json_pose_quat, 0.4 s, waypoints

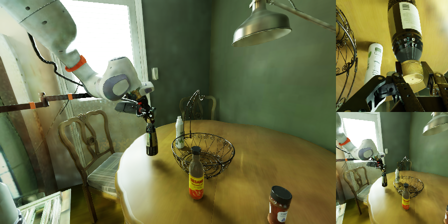R 516 242 230, 42 20 -89, -43 90 0, 33. Camera 230 -401 469, 51 82 -27, 84 -54 -5
{"arm": {"position": [0.516, 0.242, 0.230], "rotation": [0.232, -0.216, 0.947, 0.054], "gripper": 0.033}}

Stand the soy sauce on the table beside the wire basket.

{"arm": {"position": [0.519, 0.249, 0.216], "rotation": [0.254, -0.214, 0.942, 0.058], "gripper": 0.000}}
